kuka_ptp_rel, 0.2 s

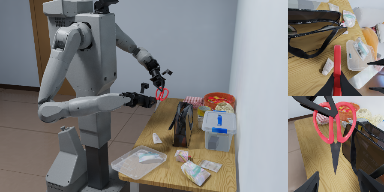R joints 6 -32 18 117 -13 -23 49, 432 -36 256, 26 90 -34, 96 -28 0, 55. L joints 14 58 -41 -130 103 21 -37, 459 89 291, 57 -56 -61, -23 -82 53, 6. Torso joints -228. Base. Head 0 57. Camera 1084 -1593 907, -38 86 -34, 91 41 0

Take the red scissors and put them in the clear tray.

R: PTP_REL {A1 -0.57, A2 0.45, A3 1.45, A4 -0.84, A5 0.98, A6 0.41, A7 -0.69}
R: GRIP(54.9)
L: GRIP(0.0)
